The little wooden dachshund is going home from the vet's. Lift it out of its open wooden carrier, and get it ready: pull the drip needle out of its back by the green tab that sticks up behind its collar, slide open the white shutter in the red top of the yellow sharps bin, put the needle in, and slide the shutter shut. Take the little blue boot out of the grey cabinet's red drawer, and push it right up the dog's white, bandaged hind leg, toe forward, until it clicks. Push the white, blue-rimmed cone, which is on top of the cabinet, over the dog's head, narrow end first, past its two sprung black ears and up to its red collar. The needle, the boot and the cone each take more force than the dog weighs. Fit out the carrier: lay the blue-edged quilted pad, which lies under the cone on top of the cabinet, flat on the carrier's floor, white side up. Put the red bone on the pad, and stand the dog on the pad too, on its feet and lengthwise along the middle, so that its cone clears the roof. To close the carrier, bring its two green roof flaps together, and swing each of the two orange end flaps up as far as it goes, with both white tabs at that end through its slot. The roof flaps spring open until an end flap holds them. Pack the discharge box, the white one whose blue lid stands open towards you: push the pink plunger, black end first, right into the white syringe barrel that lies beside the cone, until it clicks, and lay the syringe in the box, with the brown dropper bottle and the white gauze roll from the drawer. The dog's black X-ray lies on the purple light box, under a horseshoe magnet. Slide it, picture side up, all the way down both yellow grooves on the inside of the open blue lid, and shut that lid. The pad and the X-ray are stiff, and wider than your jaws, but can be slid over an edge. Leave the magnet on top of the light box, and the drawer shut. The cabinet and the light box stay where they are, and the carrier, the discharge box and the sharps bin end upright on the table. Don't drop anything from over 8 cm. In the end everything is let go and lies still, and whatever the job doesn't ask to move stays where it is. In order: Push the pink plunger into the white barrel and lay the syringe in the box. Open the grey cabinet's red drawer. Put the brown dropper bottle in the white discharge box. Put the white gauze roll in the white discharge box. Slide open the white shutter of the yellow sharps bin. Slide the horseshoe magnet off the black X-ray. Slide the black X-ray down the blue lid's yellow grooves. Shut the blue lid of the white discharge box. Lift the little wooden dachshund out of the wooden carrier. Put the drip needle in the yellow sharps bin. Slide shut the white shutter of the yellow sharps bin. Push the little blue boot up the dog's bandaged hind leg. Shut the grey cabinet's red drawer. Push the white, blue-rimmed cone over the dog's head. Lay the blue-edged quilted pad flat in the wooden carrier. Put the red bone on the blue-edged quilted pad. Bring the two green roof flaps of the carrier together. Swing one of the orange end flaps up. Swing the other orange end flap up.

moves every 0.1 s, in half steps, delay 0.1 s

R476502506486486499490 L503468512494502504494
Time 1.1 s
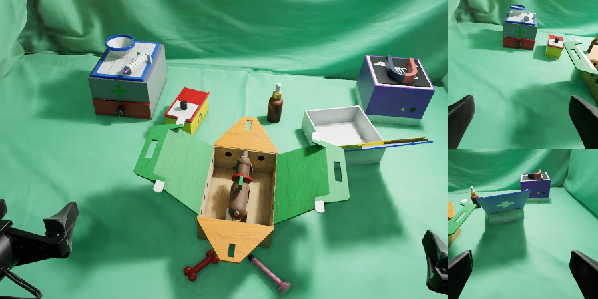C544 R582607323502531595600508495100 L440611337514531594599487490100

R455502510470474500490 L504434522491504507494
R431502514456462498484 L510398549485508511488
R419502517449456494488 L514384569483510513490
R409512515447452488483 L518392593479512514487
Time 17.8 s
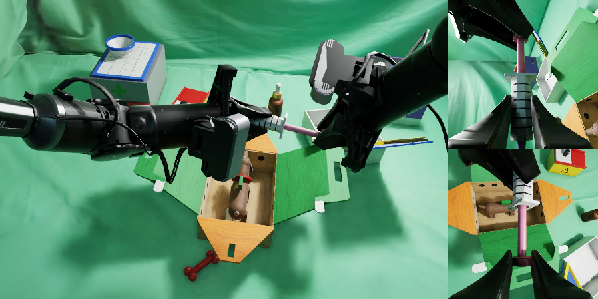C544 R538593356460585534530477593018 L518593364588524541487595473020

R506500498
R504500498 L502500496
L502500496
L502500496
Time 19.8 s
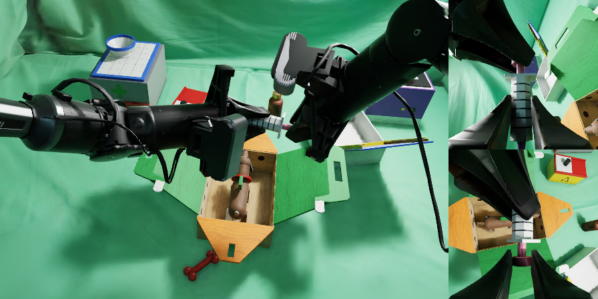C544 R528592359462586534531477592018 L517593364588523542487595473020

R493498507
R496500504
R498500504
R498500504
R496500504
R496500504
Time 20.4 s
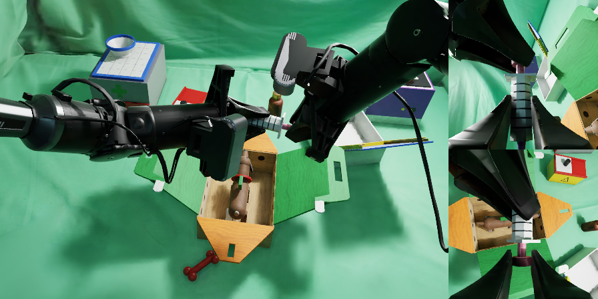C544 R528592359462586534530477592018 L517593364588523542487595473020

R496500504
R498500502
R498498502
hold
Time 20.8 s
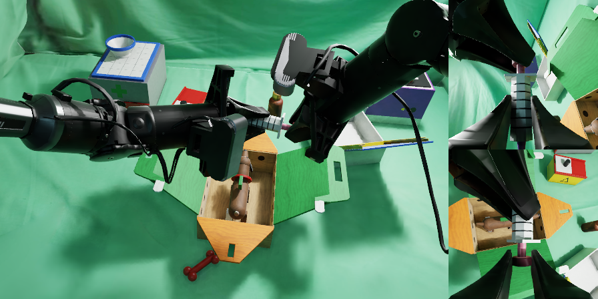C544 R527593359461585534531477592018 L517593364588524542487595473020

hold
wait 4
L502498500502502500517
L502498500500502500517
L502498500500502500514
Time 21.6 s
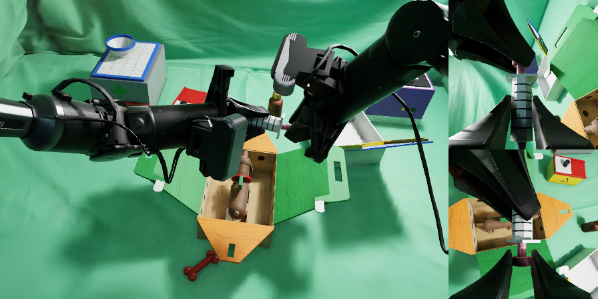C544 R527592360460585535531477592018 L517593364588523542488596473034

hold
L498506500
L498504500
L498504502
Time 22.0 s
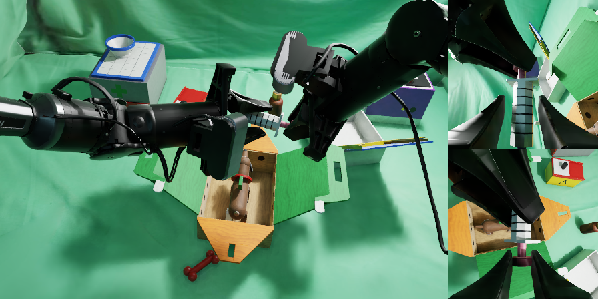C544 R527592360460585535531477592018 L517593363588523541487596473035

L471498490
L444490478
L425490510492482499500
L422494547482468497500
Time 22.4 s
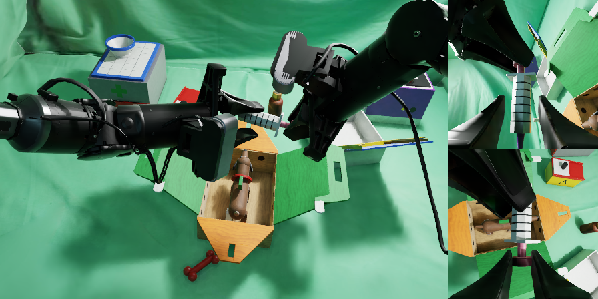C544 R527592360460585535531477592018 L511591362588524542488595472035

R524514518496514498490 L423506593471450494500
R545528540494530496490 L423516619465440495500
R573546564490552495490 L420522631461434491500
R591558585487566493490 L417528633459430487500
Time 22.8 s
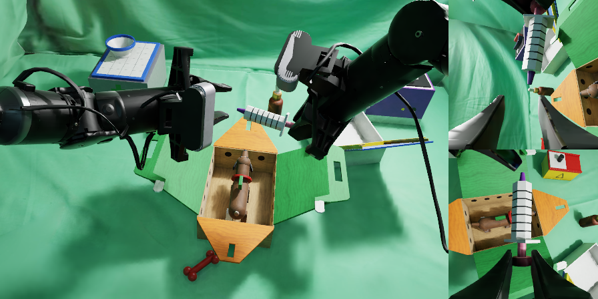C544 R532595363466587536542479589018 L501592378574529560501590456035

R600562594487572493490 L410534624457430485500
R602560598487574493490 L405538614457430483500
R600556600489574493490 L400544600454432482500
R600556598489574493490 L399548588454434480500
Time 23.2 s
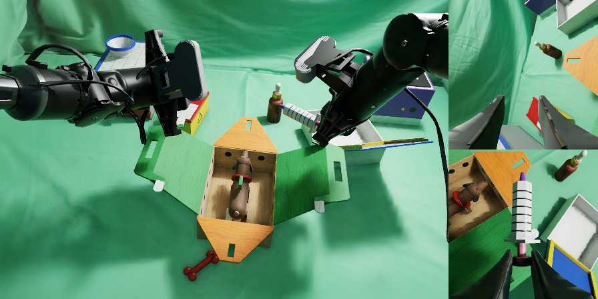C544 R548605377486591538572483567018 L487598397551539576527577442035

R602558596489572493490 L400552576456434477500
R604558590487572493490 L399554568456434475500
R603558584485570493490 L402558556456434473500
R601558580485570493490 L403560546454436474500
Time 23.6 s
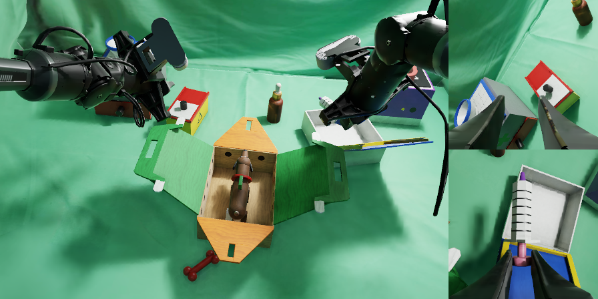C544 R564614393505594534592483535018 L472606409529553580557557441035

R585548563488558495490 L408562534454436472500
R570538548490548495490 L414564525454438472500
R542522527494528496490 L421564514455440470500
R523512512498514496490 L426564508455440468500
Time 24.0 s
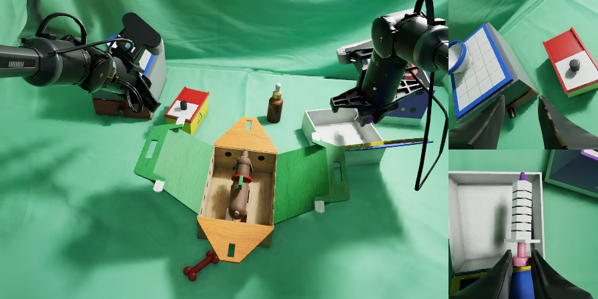C544 R575621402516595526598481510018 L459615415512568572582534454035

R510506503498506498490 L434564499455440466500
R508504501 L441564495455440464500
R506504502 L453554490459450467500
R506506502 L465546487464458471500
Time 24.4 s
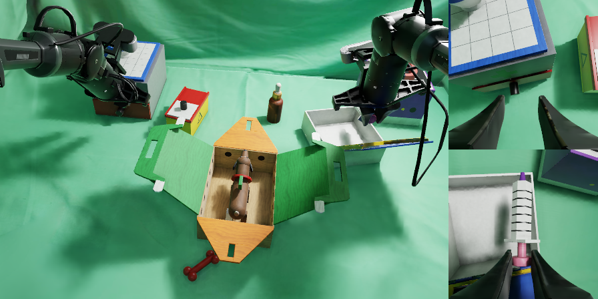C544 R575621402516595525598481508018 L449625416505582558597509478035

R506504502 L481526488476474482500
R506502500 L491512491487486491500
R504500500 L495504492494494496500
L498500494
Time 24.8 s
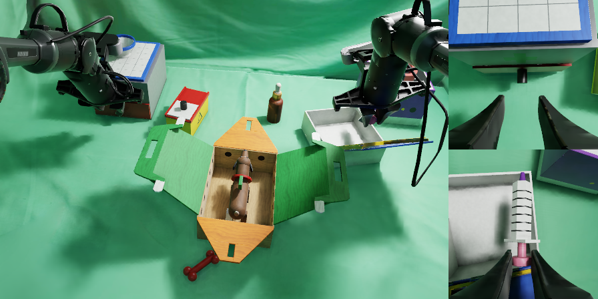C544 R576621402517595525598481507018 L446628415505586551599501489035

L498500494
L498502494
L500502496
L500500498
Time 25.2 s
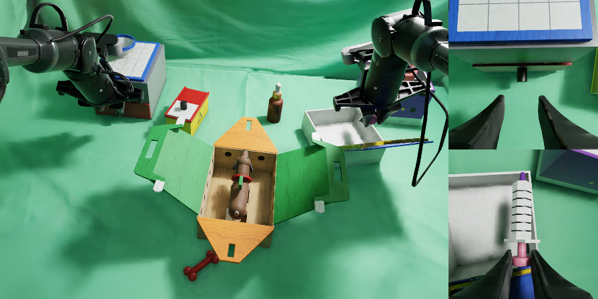C544 R576621402517595525598481507018 L446629415505587550599500490035

hold
hold
hold
hold
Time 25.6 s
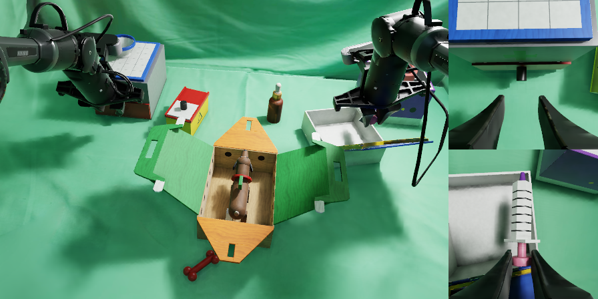C544 R576621402517595525598481507018 L446629415505587549600500490035

R500524500496500500490 L501518514
R500548500490502499490 L500536528
R500564500490502499490 L503548538
R498570500490502499490 L503548542
R498556502 L503538540
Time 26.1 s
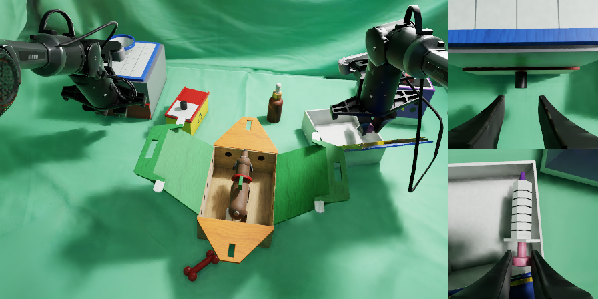C544 R576630402518597519598480507018 L447636419505588547600500490035

R498546504 L503528536506502500500
R496530504 L500514526506502500500
R496516504 L499504516
R496508504502500502514 L499496510
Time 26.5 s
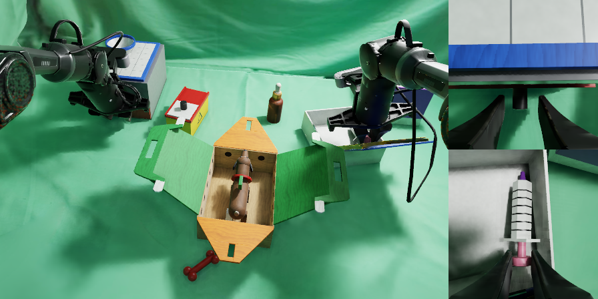C544 R576635401518597517598480507018 L447640422505588548599500490035

R496504504502500502511 L501494508
R496504504502500502508 L501494508
R496506504 L501494508
R496506502 L500496506
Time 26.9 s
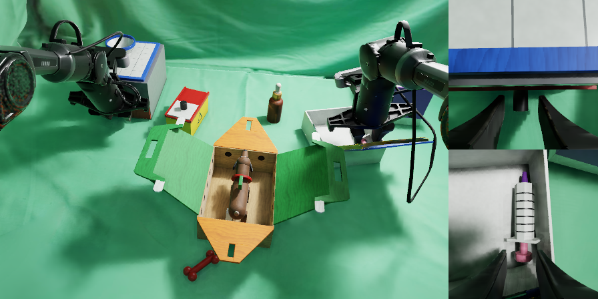C544 R576635402518597518598480507028 L447640423505587549599500490035

R498504500 L500498504
R498504498
hold
hold
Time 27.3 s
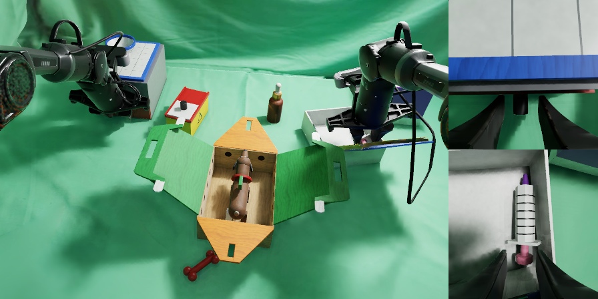C544 R576635402518597518598480507028 L447640423505587550599500489035

hold
L500500500500500500465
L500500500500500500465
L500500498500500500479
L500500500500500500487
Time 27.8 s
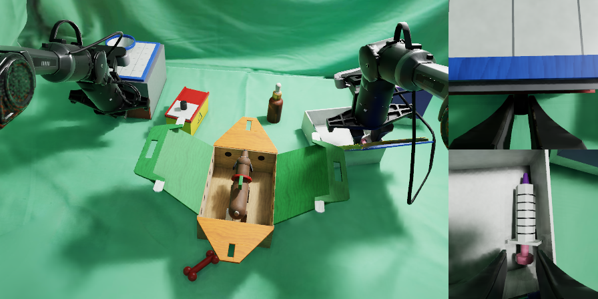C544 R576635402518597518598481507028 L447640423505587550599500489014

L500500500500500500487
L500500500500500500487
R500468500504498500500 L496502474
R500438500508498499500 L494504450
R486412505522492498500 L492504428
R471396510534488495500 L492504420
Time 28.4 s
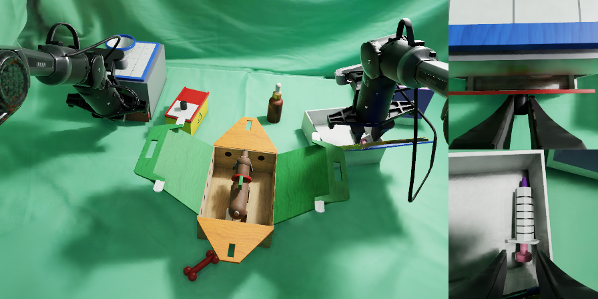C544 R576630402517596522598481506028 L447640417506586550599500489014

R444420525550480496500 L489504419
R419446541562472497500 L489504419
R404466548569466504500 L492504424
R400470550569462512500 L492504428
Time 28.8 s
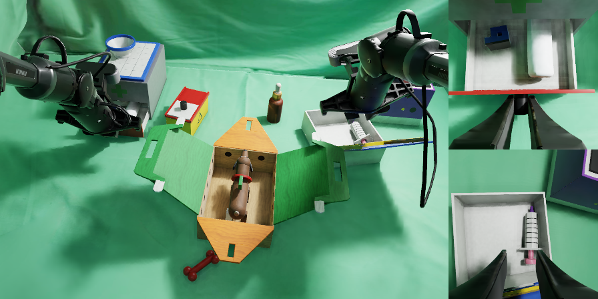C544 R566622406514585550597478512028 L445640404506586550599499490014

R398464550566460525505 L494504454
R398458550563456531505 L496504476
R397456546555454540505 L497502490
R399458542550452542500 L497504492
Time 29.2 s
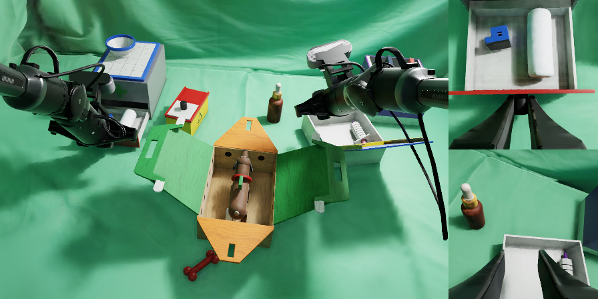C544 R550619414487564576595487527034 L445640399506586550599499490014

R415468535537456539500 L498504494
R432480526527462534500 L498504494
R461486515516476521500 L498502494498500502517
R481484510511488511500 L498502496498500502517
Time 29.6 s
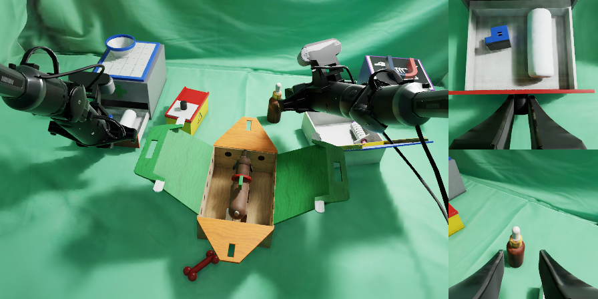C544 R538617419460546579589501545035 L445640399506586550599499490016

R493484507506496504500 L500502496498500500514
R498484506
R501486508
R499486508
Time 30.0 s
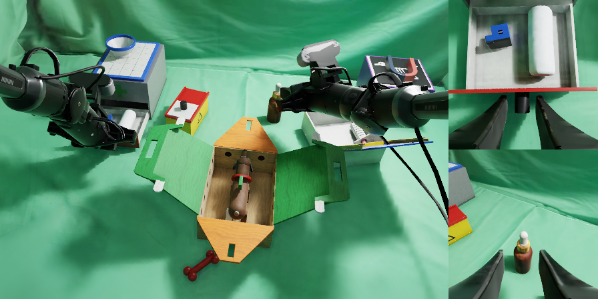C544 R537616419458544580589502546035 L444640399505586550599500489029

R500490506
R500494502
hold
hold
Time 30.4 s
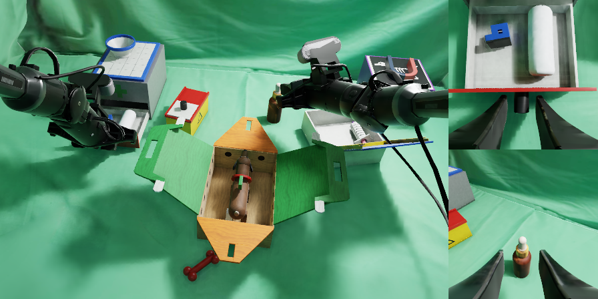C544 R537615420458543580589501546035 L445640399506587550599499490029

hold
hold
hold
R493514515 L500472502
R486528527 L500446502
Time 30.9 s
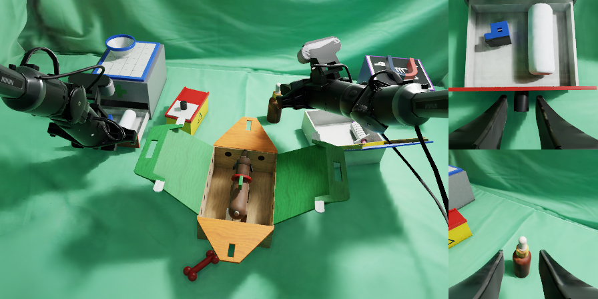C544 R537615420458543580589501546035 L445640398505587549599499490029

R481538536 L501426516494500500505
R477544536 L504418530488500501505
R477538534 L505438540478500504509
R475536532 L506462544474500504506
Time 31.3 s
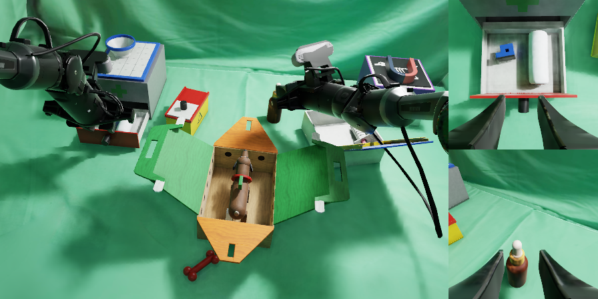C544 R535621427458542580589501546035 L444626403505589546600500491037

R478530526 L504492526478500502500
R482528522 L505506508486502501500
R487520511 L504510498492502501500
R490514503 L504508500
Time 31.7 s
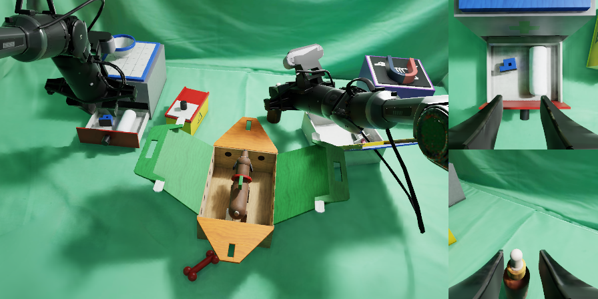C544 R533625431458541581589501546035 L445624406504593538600500490039

R494510498 L504506504
R494508496 L504506504
R494508496 L502504502
R494510496
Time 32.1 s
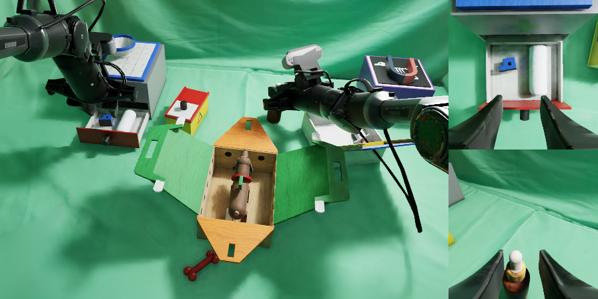C544 R533625431458542581589501546035 L445625406504593537600500490039

R494508496
R496506498
hold
hold
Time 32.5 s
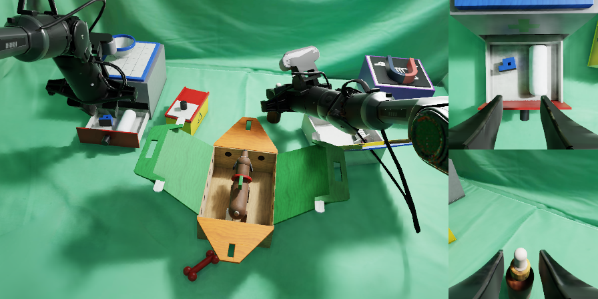C544 R532626431458543580589500546035 L445625406504593537600500490039

hold
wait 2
R500498500500500500495
R500498500500500500495
R500500500500500500495
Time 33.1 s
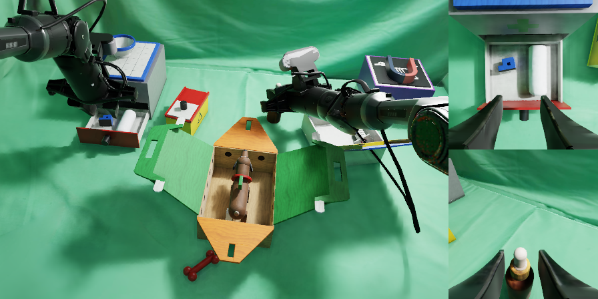C544 R532626431458543580589501546031 L445625406504593537600500490039

R500500500500500500495
R500500500500500500495
R500498500500500500495
R500498500500500500495
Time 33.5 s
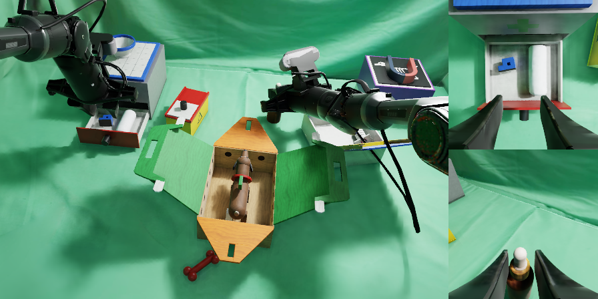C544 R532626431458543580589501546024 L445625406504593537600500490039

R500500500500500500495
R500500500500498500495
R500500500502498500495
R500500500500500500495
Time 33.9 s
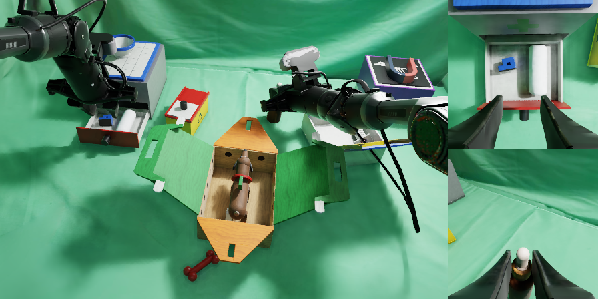C544 R532626431458543580589501546020 L445625406504593537600500490039

R502500500500500500495
R502468500500500500508
R502438498
R523412506502510496500
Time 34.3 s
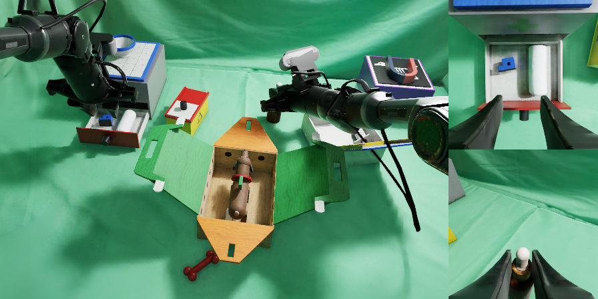C544 R532625430458545579589502546020 L445625406504593537600500490039

R543390517507518493500
R580400528507534489500
R607418531507546485500
R624448524499552482500
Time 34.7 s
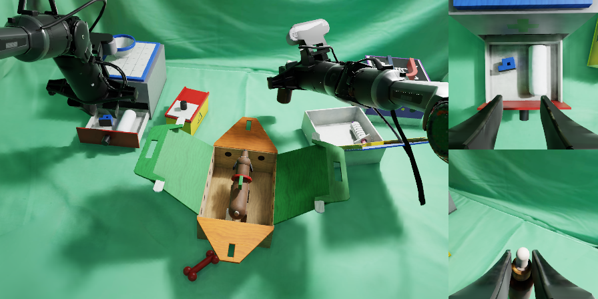C544 R540611434471544585594495534020 L445625406504593537600500490039

R630468514490550481500
R627490486474548482500
R623506462459546483500
R595522430443532491500
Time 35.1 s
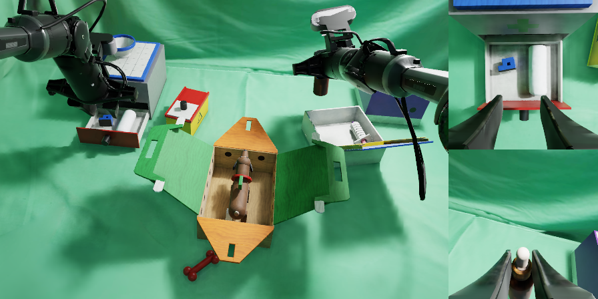C544 R559610433500556583599486509020 L445625406504593537600500490039

R565530410434520497500
R518528396432498506500
R483524391433484515500
R464510407447476518500
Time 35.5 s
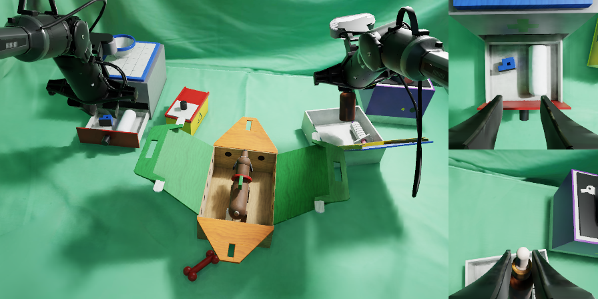C544 R565616418504583556599490508020 L445625406504593537600500490039

R458498423459474519500
R472490456479482514500
R488486479491492507500
R502484494
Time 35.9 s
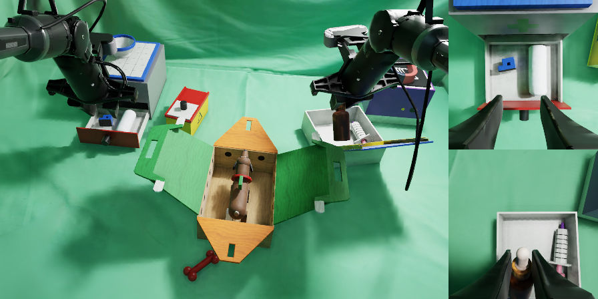C544 R559617408491591540598501519020 L445625406504593537600500490039

R506484500
R506486500
R506488500
R504490500
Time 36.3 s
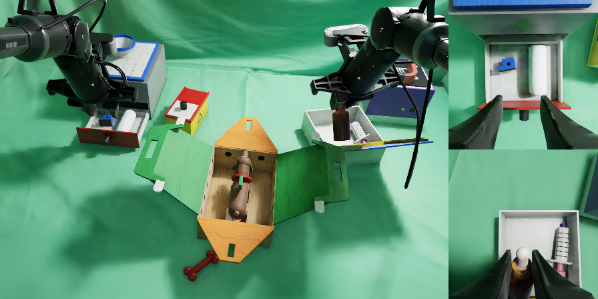C544 R560616408492591540598501519020 L445625406504593537600500490039

R502492500
R500496500
hold
hold
